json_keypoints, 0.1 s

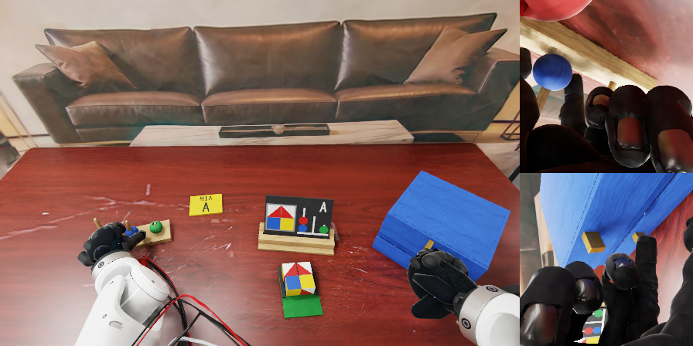R 409 -356 101, 19 -68 -71, -91 -39 13, 25, tips -53 -138 167, -25 -167 161, -30 -151 102, -14 -149 95, -3 -130 70. L 575 313 23, 79 -21 -58, 26 97 0, 40, tips -32 131 202, -15 171 193, -1 133 118, 2 131 100, 14 126 83. Camera 165 -9 616, 73 1 -68, 1 -100 0
{"right": {"points": [386.2, -275.4, 186.3, 429.3, -347.6, 97.9, 388.3, -365.2, 103.6], "thumb": [-52.7, -138.0, 167.0], "index": [-25.3, -166.9, 160.6], "middle": [-30.3, -150.8, 101.7], "ring": [-13.8, -149.2, 95.2], "little": [-2.6, -130.1, 69.5]}, "left": {"points": [480.2, 338.3, 92.5, 582.8, 341.9, 23.4, 567.2, 284.1, 23.2], "thumb": [-32.3, 131.3, 202.5], "index": [-14.6, 171.0, 193.1], "middle": [-0.8, 133.3, 118.1], "ring": [2.2, 131.3, 99.6], "little": [14.2, 126.0, 83.3]}}

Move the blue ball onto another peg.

{"right": {"points": [386.1, -275.3, 186.1, 430.7, -347.1, 97.6, 386.7, -365.9, 103.8], "thumb": [-52.6, -138.1, 167.1], "ring": [-13.9, -149.2, 95.1]}, "left": {"points": [480.4, 338.3, 92.6, 583.0, 341.8, 23.5, 567.3, 284.0, 23.3], "thumb": [-32.1, 131.3, 202.5], "index": [-14.6, 170.9, 193.0], "middle": [-0.9, 133.3, 117.9], "little": [14.3, 125.9, 83.5]}}
